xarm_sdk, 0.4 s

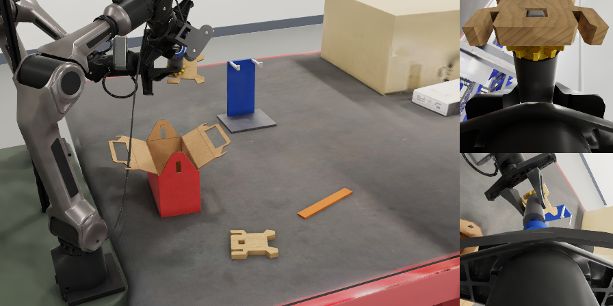R 293 -25 349, 38 70 -60, 65 26 71, 40. L 315 63 289, 75 -64 17, 21 48 85, 38. Camera -63 -1136 692, 35 81 -47, 92 -40 0
right.set_servo_cartesian([292.7, -25.4, 349.1, 130.0, -21.1, 134.8])
right.set_gripper_position(392)
left.set_servo_cartesian([314.8, 62.6, 289.4, 78.7, 29.8, 44.1])
left.set_gripper_position(377)

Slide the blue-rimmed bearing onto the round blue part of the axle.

right.set_servo_cartesian([294.1, -25.2, 344.6, 130.7, -21.2, 134.1])
right.set_gripper_position(272)
left.set_servo_cartesian([315.9, 63.7, 288.4, 79.0, 29.9, 44.5])
left.set_gripper_position(244)
